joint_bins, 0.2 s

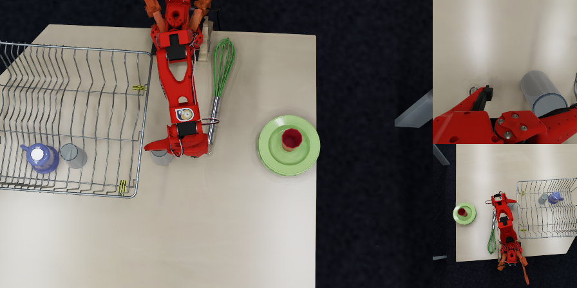R joints -16 24 6 55 -98, 227 48 42, 10 3 -99, 10 -100 -2, 84. Camera 468 140 1262, -22 -2 -98, -13 99 1

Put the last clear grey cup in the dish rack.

134 114 136 127 127 170
